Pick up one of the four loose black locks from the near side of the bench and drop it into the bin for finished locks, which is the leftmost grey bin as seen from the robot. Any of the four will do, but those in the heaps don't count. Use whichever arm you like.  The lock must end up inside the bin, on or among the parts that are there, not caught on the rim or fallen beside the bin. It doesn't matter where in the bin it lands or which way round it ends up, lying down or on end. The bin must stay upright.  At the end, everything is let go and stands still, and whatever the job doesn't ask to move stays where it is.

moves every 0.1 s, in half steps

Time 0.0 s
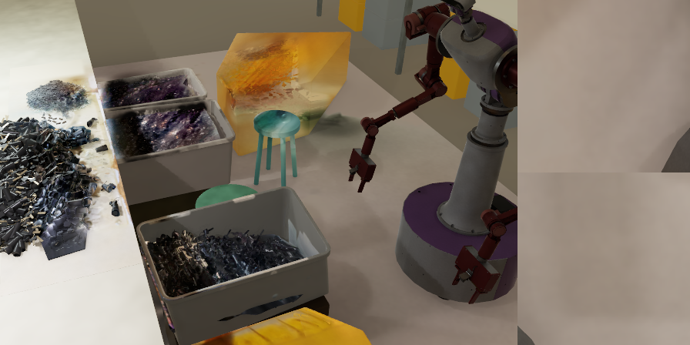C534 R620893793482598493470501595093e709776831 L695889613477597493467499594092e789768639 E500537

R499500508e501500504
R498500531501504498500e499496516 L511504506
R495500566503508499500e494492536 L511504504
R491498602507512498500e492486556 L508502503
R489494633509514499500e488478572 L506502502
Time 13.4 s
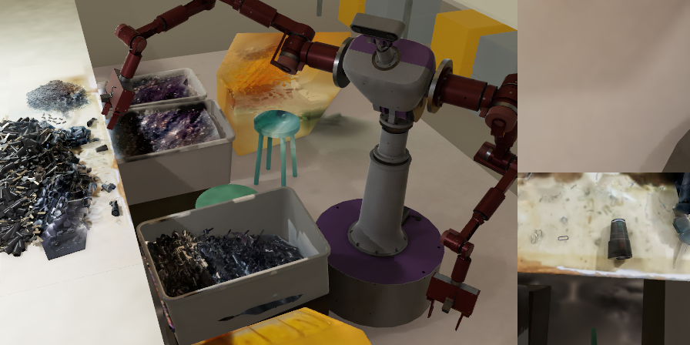C534 R366737676454588487461493592093e455650756 L667889578486597480417499556092e726768655 E500537

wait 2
R495502503e498500494
R484506509507502495500e492500478
R470514516510504490500e482504456
R464522518511506485500e478508440
R464532518512506479500e472516424
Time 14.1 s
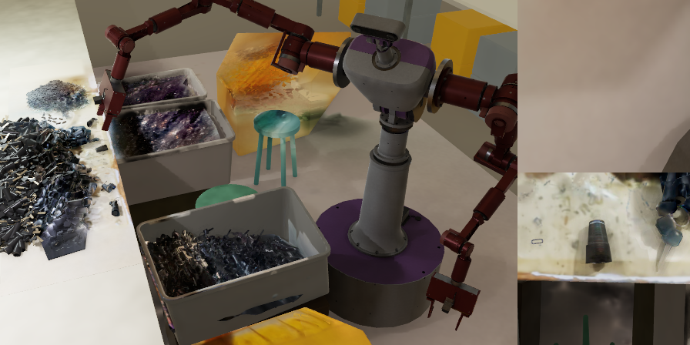C534 R360740680461592495463489592093e451651747 L667889578486597480417499556092e726768655 E500537

R468538510512504475500e470526414
R475546503509502474500e469538410
R482552495506500474500e473548412
R490554490502498474500e475556415
R498554487500498478500e482558428
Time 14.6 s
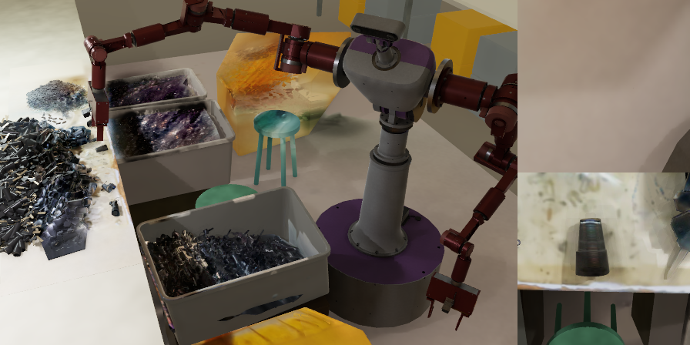C534 R355752679483599500460493592093e444662725 L667889578486597480417499556092e726768655 E500537

R504548488497498482500e486556441
R506540488497498485500e491546455
R503524493499498491500e495530472
R502510496e498510489
hold
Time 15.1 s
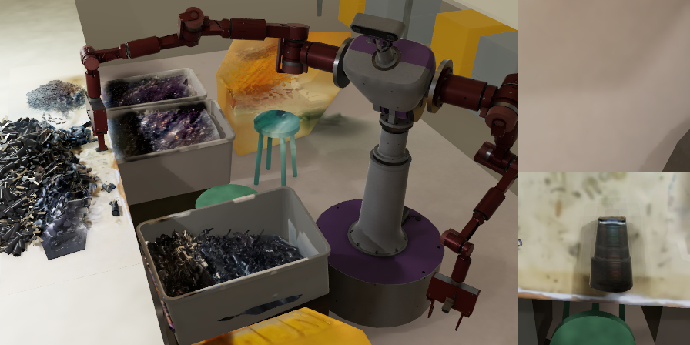C534 R356759677492600499458498591093e443671716 L667889578486597480417499556092e726768655 E500537

hold
hold
hold
R500508500500500500460
R501514502500500500460
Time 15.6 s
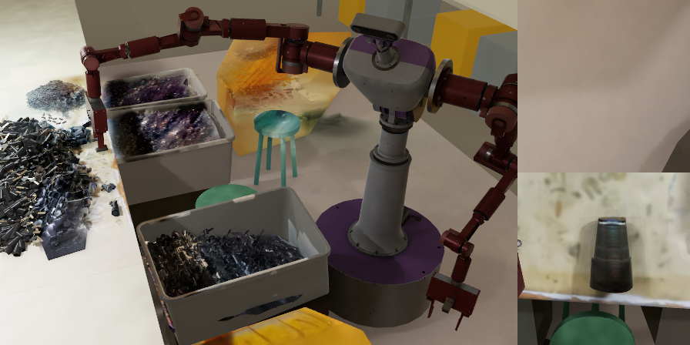C534 R356760677492600499458498591065e443671716 L667889578486597480417499556092e726768655 E500537

R503514501500500500478
R501512502500500500493
R501512502
R501512502
R501510502
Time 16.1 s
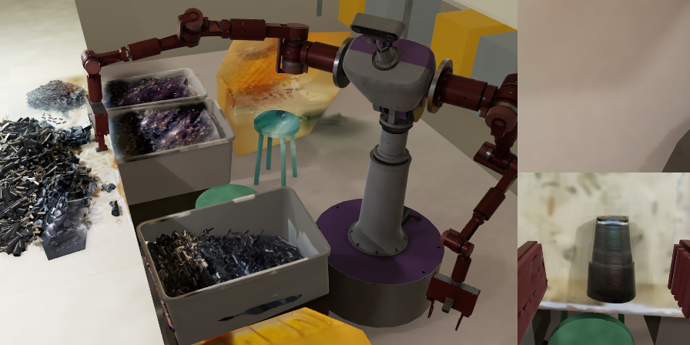C534 R356763678492600499458498591052e442671717 L667889578486597480417499556092e726768655 E500537

R501508502
R503508501
R501508502
R501506502
R501506502
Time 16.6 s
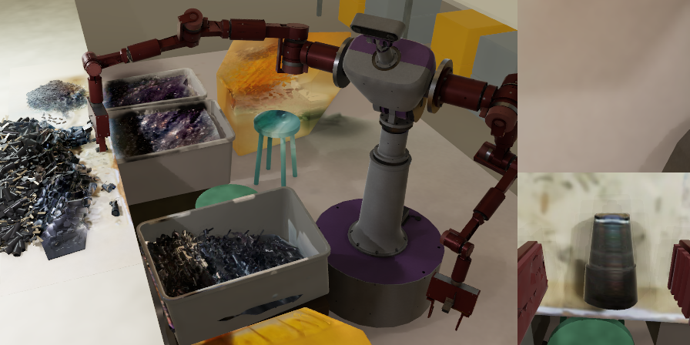C534 R356765678492600499458498591052e442672718 L667889578486597480417499556092e726768655 E500537

R500506500
R500506500
R500504500
R500504500
R501504502
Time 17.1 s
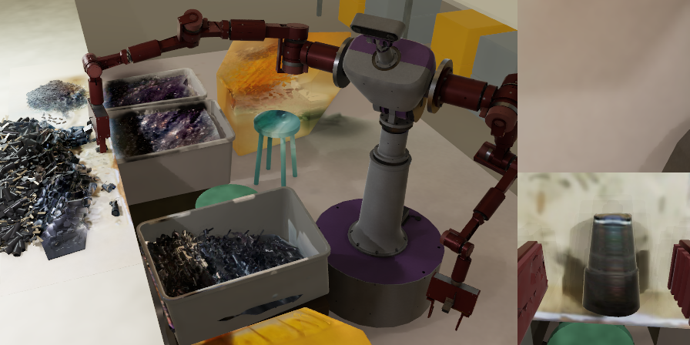C534 R357766678492600499458498591052e442672718 L667889578486597480417499556092e726768655 E500537

R503504501
R501504502
R500504500
R500504500
R500504500
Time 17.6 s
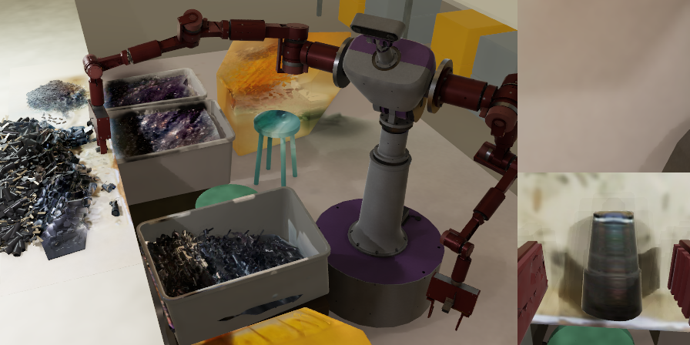C534 R357767678492600499458498591052e442673718 L667889578486597480417499556092e726768655 E500537

R500504500
hold
hold
hold
hold
R500500500499500498460
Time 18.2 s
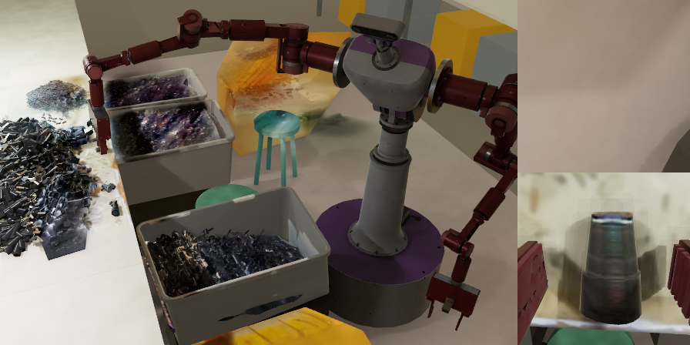C534 R357768678492600499458498591042e442673718 L667889578486597480417499556092e726768655 E500537

R500500500499500498460
R500500500500500500470
R502500499500500500477
R500500500500500500477
R500500500500500500477
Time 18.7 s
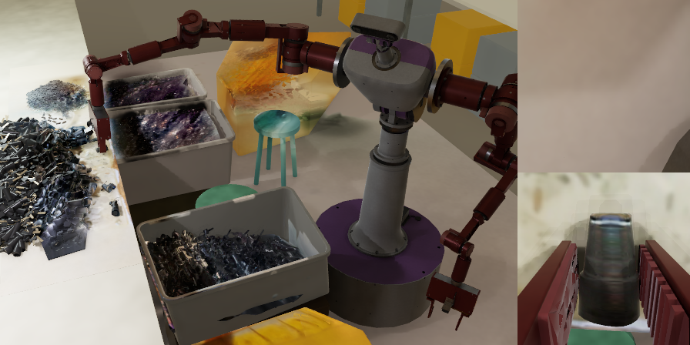C534 R357768678493600498458498591024e442672719 L667889578486597480417499556092e726768655 E500537

R503478501
R504456502
R531444496504494509490
R558442492510490518490
R568440490512486521490
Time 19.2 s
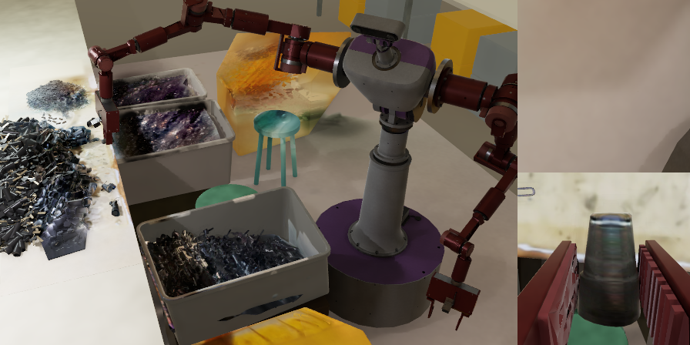C534 R366757677485599503455490589024e445659729 L667889578486597480417499556092e726768655 E500537

R569442491512486521490
R570442493512486521490
R570444493512488521490
R571444490512488521490
R572444489512486521490
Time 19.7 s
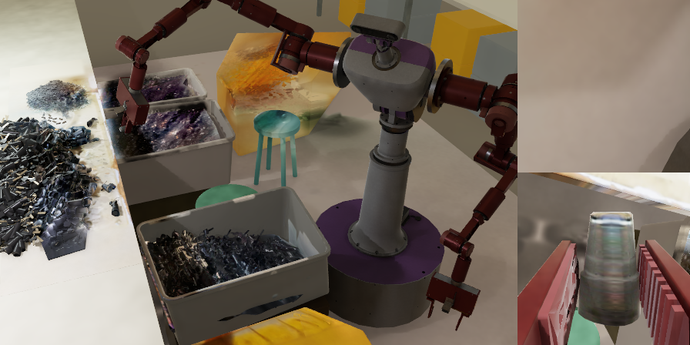C534 R384743675466593512449471581024e454643740 L667889578486597480417499556092e726768655 E500537

R540466494506490513490
R509488499
hold
hold
hold
R504508488e498498487
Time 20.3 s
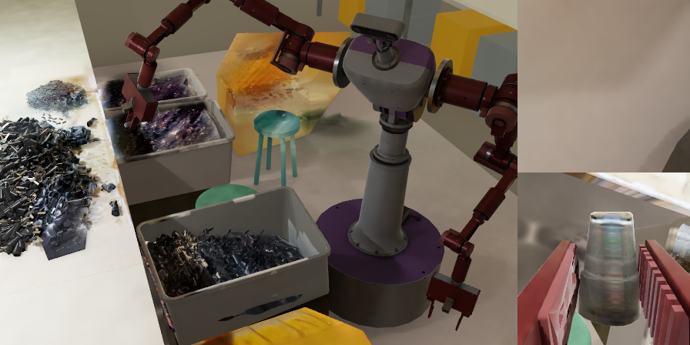C534 R388740675462592512448468579024e456639739 L667889578486597480417499556092e726768655 E500537

R513534459498498497490e493498458
R529570422496494491490e487502421
R547606389494492487490e483512388
R570642366490492482490e482528359
R597672352488492479490e485550342
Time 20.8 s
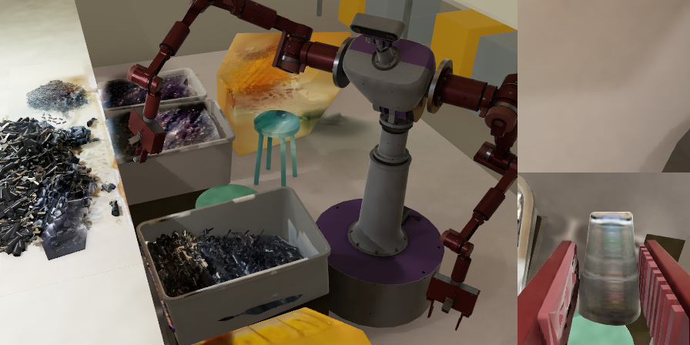C534 R400766648472596503441480578024e453644715 L667889578486597480417499556092e726768654 E500537

R623696351487494477490e493574335
R648710363487496475490e501596336
R665708383488500472490e511610351
R666692407489504474490e520614374
R654662430490506478490e524606401
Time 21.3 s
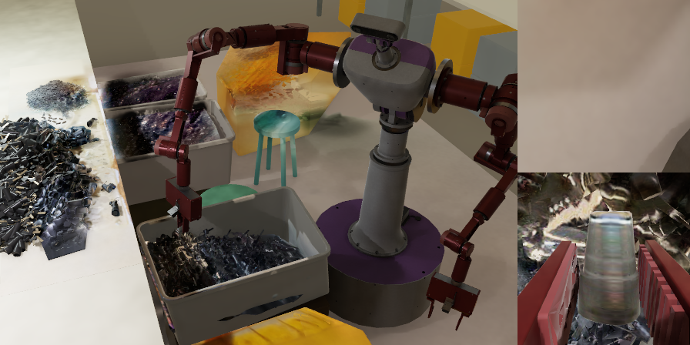C534 R439817616494599491439504579024e454667678 L667889578486597480417499556092e726768655 E500537

R626624454493504483490e524584430
R577574478496502491490e516552460
R530528494e507520485
R506504498
hold
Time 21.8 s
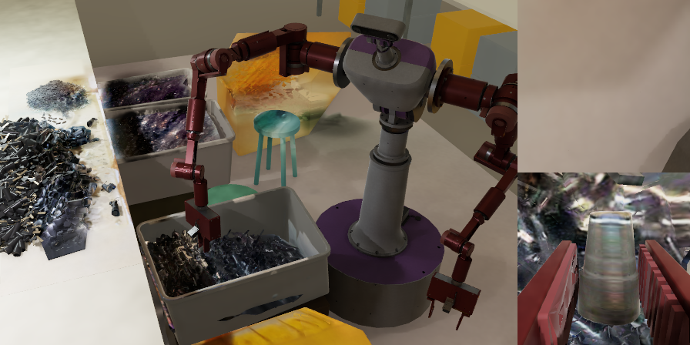C534 R453830611500599488440510580024e458678669 L668889578486597480417499556092e726768655 E500537

hold
hold
R500500500500500500540
R500500500500500500540
R500500500500500500534
R500500500500500500509
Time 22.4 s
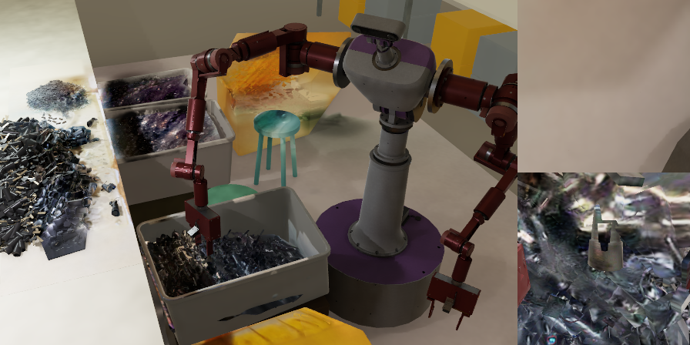C534 R453830611500599488440510580069e458677669 L668889578486597480417499556092e726768655 E500537

hold
hold
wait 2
R491460501
R482420502
R478402500
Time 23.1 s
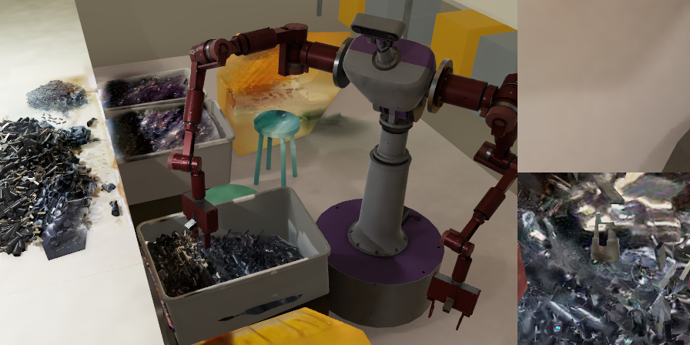C534 R451820611500599488440510580070e457670672 L668889578486597480417499556092e726768655 E500537

R479404502
R478404500
R478402503
R486442500
R496484498
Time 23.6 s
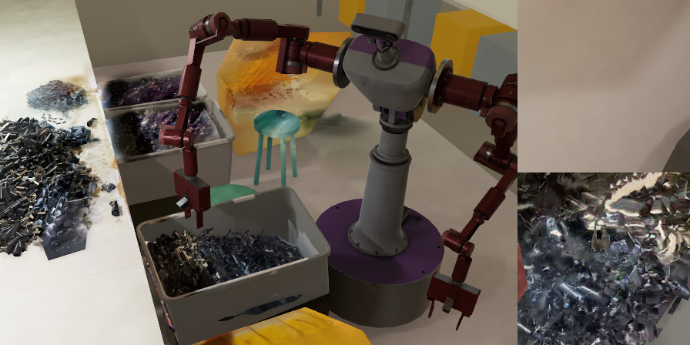C534 R446799612500599488441510580070e457656680 L668889578486597480417499556092e726768655 E500537

hold
hold
hold
hold
hold
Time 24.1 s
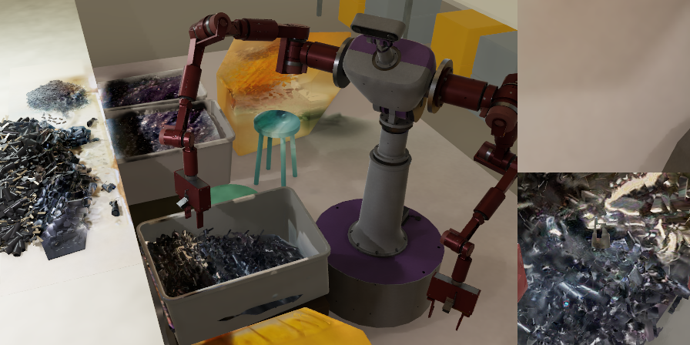C534 R446799612500599488441510580070e457656680 L668889578486597480417499556092e726768655 E500537

hold
hold
hold
hold
hold
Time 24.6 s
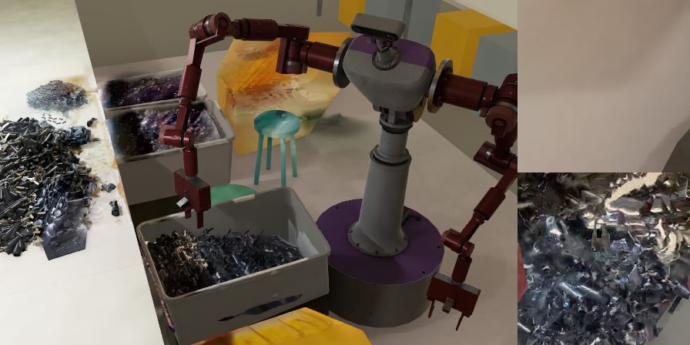C534 R446799612500599488441510580070e457656680 L668889578486597480417499556092e726768655 E500537

hold
hold
hold
hold
hold
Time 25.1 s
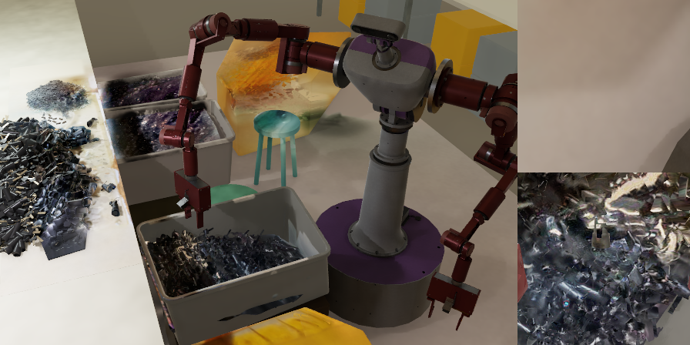C534 R446799612500599488441510580070e457656680 L668889578486597480417499556092e726768655 E500537

done
